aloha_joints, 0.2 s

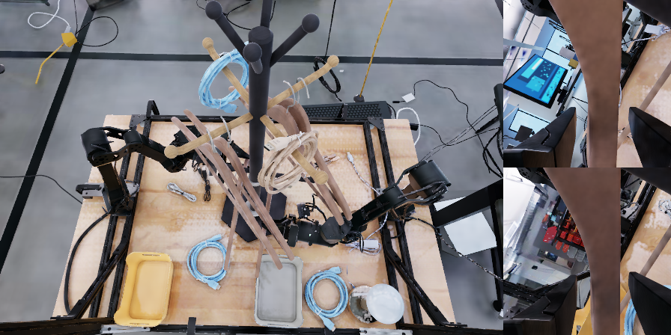R joints 26 101 33 68 36 64, -92 -25 175, 18 98 -2, 47 -10 -88, 33. L joints 29 103 34 68 41 63, 104 32 173, -20 -98 0, -47 10 -88, 33. Camera -308 11 1026, 42 1 -91, 2 -100 0
[0.514, 1.800, 0.591, 1.185, 0.709, 1.101, 0.41, 0.454, 1.769, 0.581, 1.186, 0.623, 1.110, 0.42]

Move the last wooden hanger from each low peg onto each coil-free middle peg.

[0.514, 1.797, 0.591, 1.179, 0.709, 1.105, 0.00, 0.452, 1.771, 0.583, 1.185, 0.621, 1.110, 0.00]
